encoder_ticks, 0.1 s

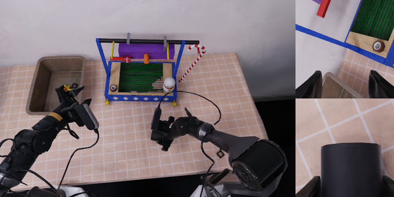R joints 30 89 -34 29 26 -66, 212 -118 35, 10 31 -94, 94 -33 -1, 52. L joints -21 60 -43 -18 16 75, 312 151 269, 79 -37 -49, -60 -31 -74, 45. Camera 4 -29 856, 43 -5 -90, -8 -100 2
2395,3066,1659,2383,2346,1297,52,1813,2735,1559,1842,2232,2902,45

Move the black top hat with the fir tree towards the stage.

2395,3070,1662,2389,2340,1291,48,1813,2735,1559,1842,2232,2902,45
